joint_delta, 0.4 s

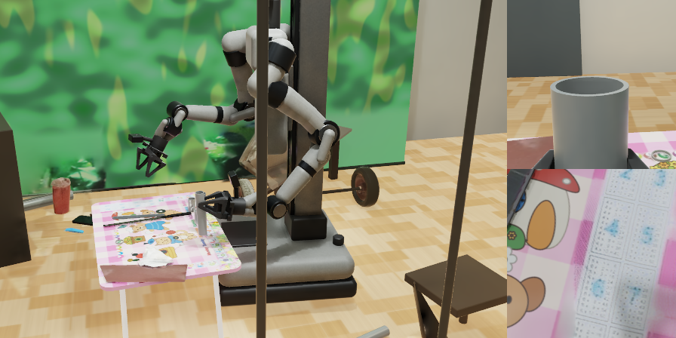R joints 14 19 -19 -125 4 67 -4, 475 -85 136, 52 23 -82, 41 -91 0, 89. L joints 58 14 13 -104 12 -55 -12, 284 269 146, 98 12 18, 12 -99 -1, 27. Torso joints 311. Base. Camera 336 1914 857, -12 -93 -34, -99 13 0

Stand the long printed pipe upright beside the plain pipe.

L475499480586506411493473 B500500500
